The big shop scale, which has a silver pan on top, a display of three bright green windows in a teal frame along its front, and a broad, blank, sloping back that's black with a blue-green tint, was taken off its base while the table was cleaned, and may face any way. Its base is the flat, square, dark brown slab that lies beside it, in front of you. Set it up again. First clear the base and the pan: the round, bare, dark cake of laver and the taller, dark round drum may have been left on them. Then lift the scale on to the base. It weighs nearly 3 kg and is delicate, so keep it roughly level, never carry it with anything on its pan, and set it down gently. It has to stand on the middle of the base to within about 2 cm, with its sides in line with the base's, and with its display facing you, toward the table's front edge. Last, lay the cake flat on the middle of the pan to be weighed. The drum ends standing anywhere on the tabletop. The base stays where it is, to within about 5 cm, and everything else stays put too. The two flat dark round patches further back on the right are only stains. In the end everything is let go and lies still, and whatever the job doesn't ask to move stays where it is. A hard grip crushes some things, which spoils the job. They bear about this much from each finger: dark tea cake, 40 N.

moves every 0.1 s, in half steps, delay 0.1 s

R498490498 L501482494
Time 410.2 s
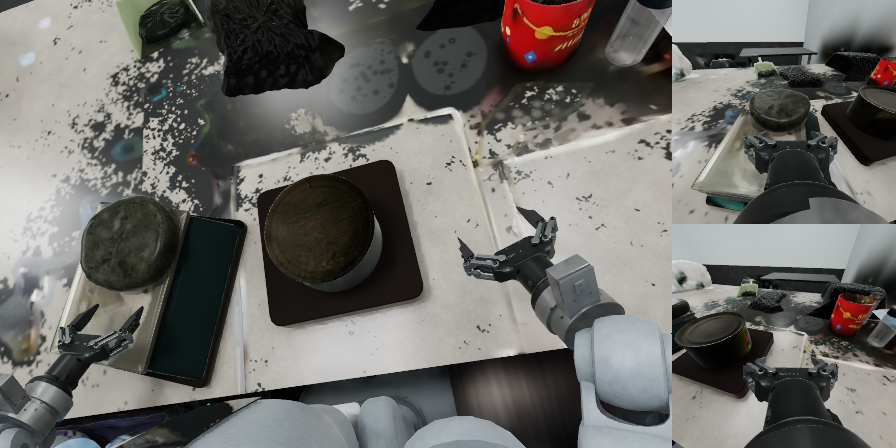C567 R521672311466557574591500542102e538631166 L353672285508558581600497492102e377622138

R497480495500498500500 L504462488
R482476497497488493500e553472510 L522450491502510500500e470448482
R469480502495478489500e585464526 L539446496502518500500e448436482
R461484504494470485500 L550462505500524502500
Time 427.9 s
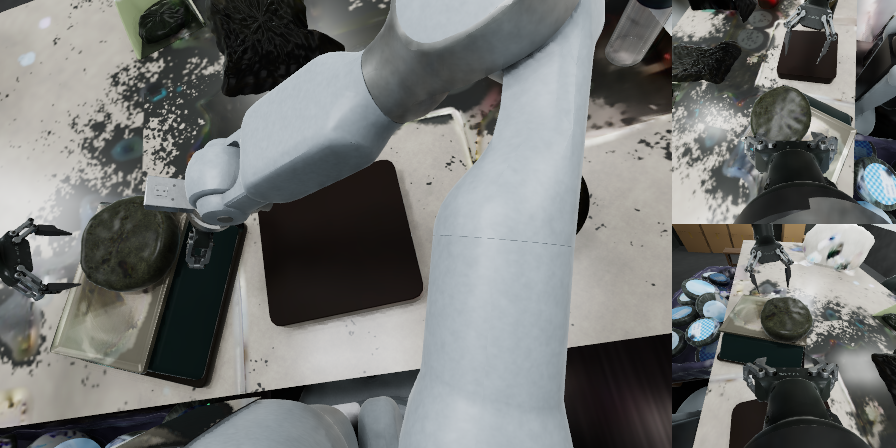C567 R392664313437578507503494600103e517560313 L337659303533593519535506406102e310565203

R451506501 L452514497
R450506495500502502500 L450516497
R462502500 L460514498498498502500
R474502500 L472512496
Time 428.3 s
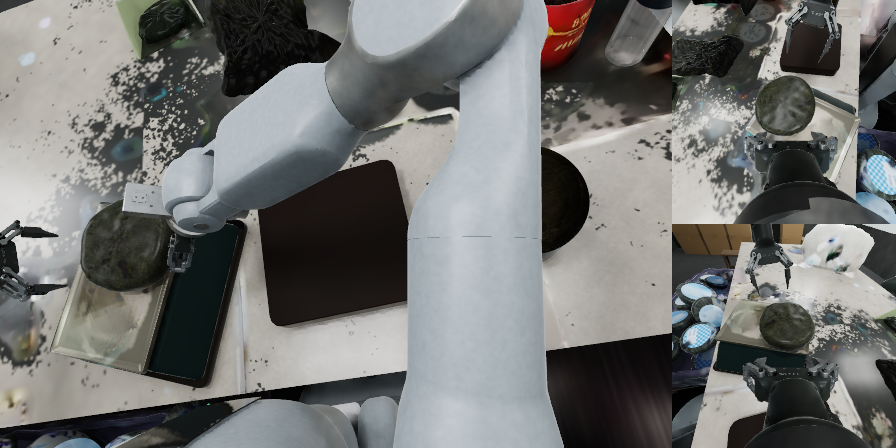C567 R383665312437577508505493600103e510563315 L328661303531593519535507406102e310565203

R480504501e491524505 L488512502e499502506
R482508501e493528505 L494516501e499504506
R482508499 L496516501
R484506502 L497514504
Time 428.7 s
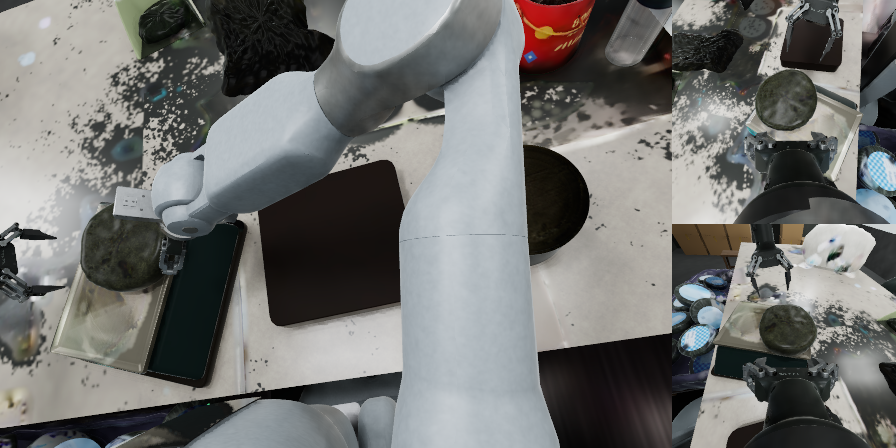C567 R379666312437577508505493600103e507566315 L325663303531593518535507407102e309566204

R488504502 L500514502
R488504502 L498514500
R488506502 L498514500
R490506503 L498512500
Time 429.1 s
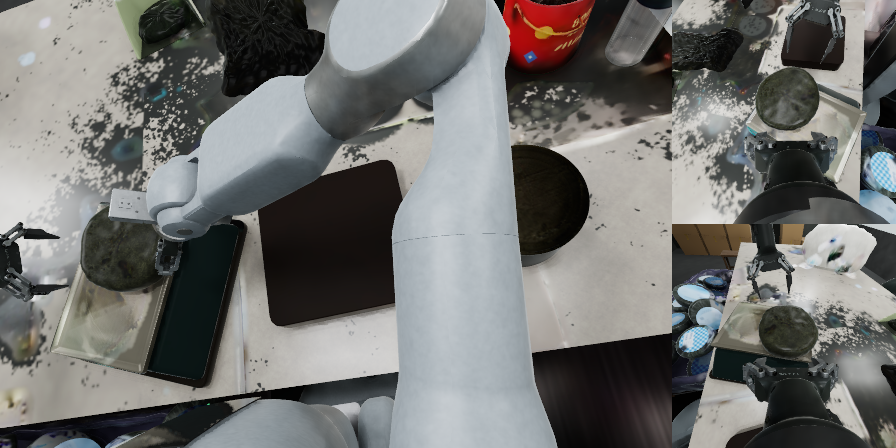C567 R376667312437577508505493600103e505568316 L325665304531593518535507407102e309569204

R493502503e502514502 L498506500
Re506512501 Le502492502
Le502490502
R501500504
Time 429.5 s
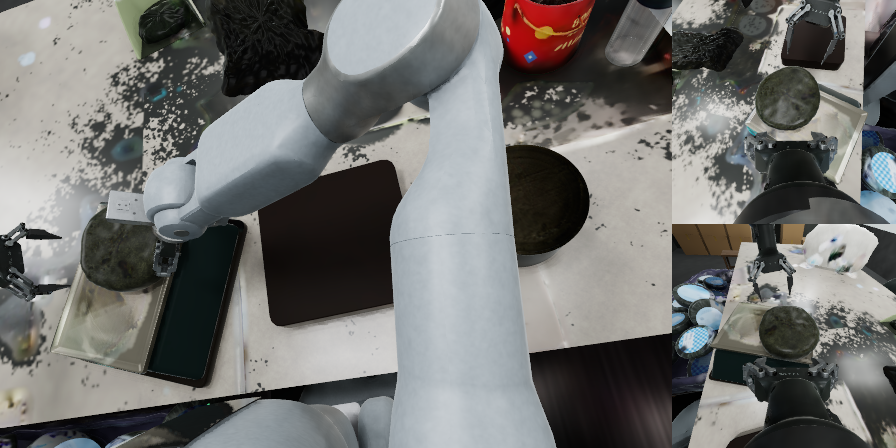C567 R375667311437577508505493600103e504570316 L325666304531593518535507407102e309570205

R501500504
hold
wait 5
R496514501 L498516502
R493530503 L496534501500500502500
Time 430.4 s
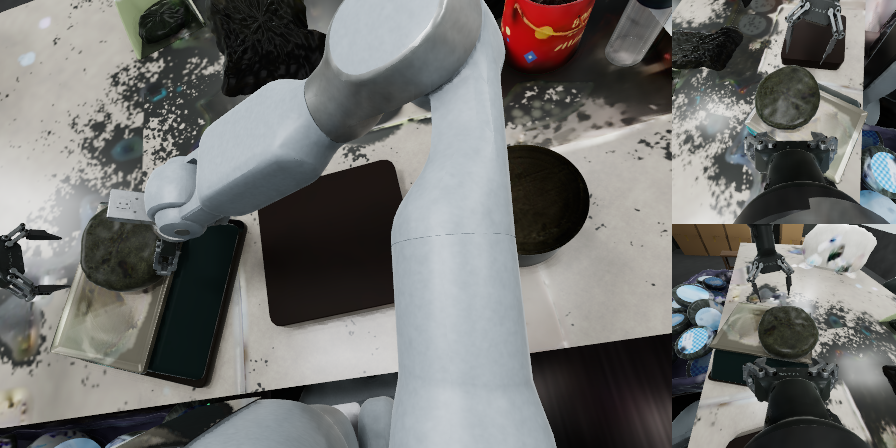C567 R375667312436577509505493600103e504570316 L325667304531593518535507407102e309570205

R488546502 L497548504
R482552501 L499552510500498502500
R478544499 L509542509
R476532499 L517530507
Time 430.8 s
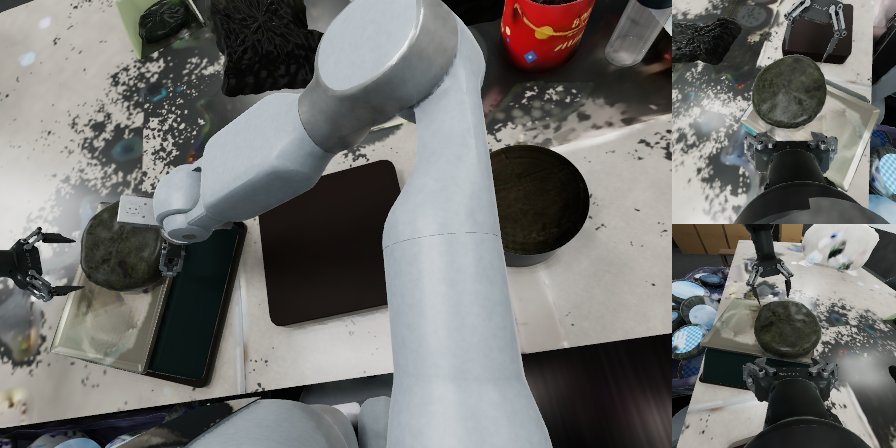C567 R373675313436577509506493600103e500575316 L324676305530594518536507407102e308573207

R480516499 L519512507
R484506498 L516502504
R488500498 L514498504
R490500497500500502500 L514498504
